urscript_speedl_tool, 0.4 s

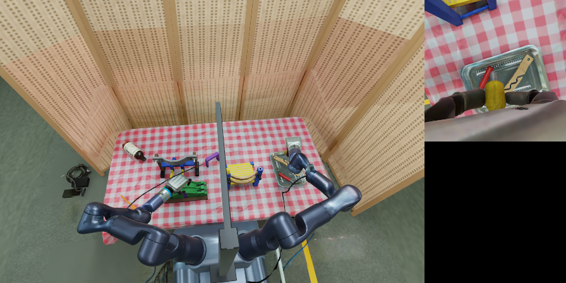R 391 1049 636, -15 99 -1, 21 4 98, 20, tips -10 93 116, -27 112 146, -30 76 98, -43 78 82, -58 81 72. L -169 1140 472, 35 94 1, 52 -21 83, 32, tips -3 90 119, 15 116 148, 17 78 90, 32 83 76, 51 85 69. Camera 1282, -2 83 56, 100 2 0

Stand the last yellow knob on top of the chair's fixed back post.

speedl(in_tool([0.095, -0.055, -0.031, -0.02, -0.47, 0.02]), a=5) # right
rq_move(255) # right
set_thumb([0.000, 0.000, 0.000]) # right
set_index([0.000, 0.000, 0.000]) # right
set_middle([0.000, 0.000, 0.000]) # right
set_ring([0.000, 0.000, 0.000]) # right
set_little([0.000, 0.000, 0.000]) # right
speedl(in_tool([0.087, -0.110, -0.004, 0.03, 0.44, 0.10]), a=5) # left
rq_move(153) # left
set_thumb([0.000, 0.000, 0.000]) # left
set_index([0.000, 0.000, 0.000]) # left
set_middle([0.000, 0.000, 0.000]) # left
set_ring([0.000, 0.000, 0.000]) # left
set_little([0.000, 0.000, 0.000]) # left
